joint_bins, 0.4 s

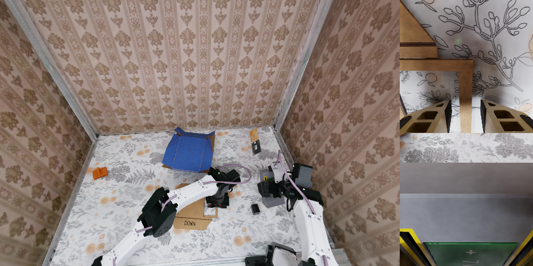R joints -22 59 42 -38 -21 -26, 268 -355 157, 62 12 -77, 17 -99 -1, 82. L joints -60 148 130 -70 1 -51, 250 -127 13, 0 -3 -100, -14 -99 3, 29. Camera -89 -35 896, 67 -4 -74, -7 -100 -1

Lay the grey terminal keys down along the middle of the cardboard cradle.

128 128 128 128 128 128 110 128 128 128 128 129 128 56
